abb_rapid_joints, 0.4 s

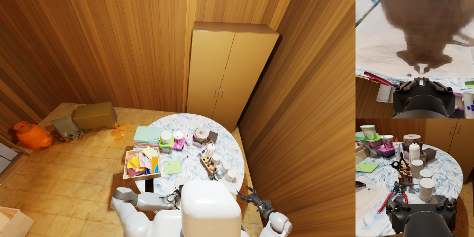R joints 83 -73 -85 117 4 -29 -78, 294 -459 199, 76 28 -59, 37 -93 3, 89. L joints 17 -53 78 -100 121 9 31, 381 -76 18, 57 -65 -51, 70 71 -11, 12. Camera -45 54 1334, 69 -1 -72, 0 -100 1
T_ROB_R: MoveAbsJ [83.0,-73.5,-84.9,117.0,3.7,-29.1,-78.1], vmax, fine, tool0;
T_ROB_R: g_MoveTo 89.4;
T_ROB_L: MoveAbsJ [16.8,-53.1,78.4,-99.9,121.2,9.0,31.0], vmax, fine, tool0;
T_ROB_L: g_MoveTo 11.5;

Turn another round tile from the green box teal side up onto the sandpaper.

T_ROB_L: MoveAbsJ [14.9,-53.7,81.3,-98.3,127.2,7.2,30.3], vmax, fine, tool0;
T_ROB_L: g_MoveTo 6.3;
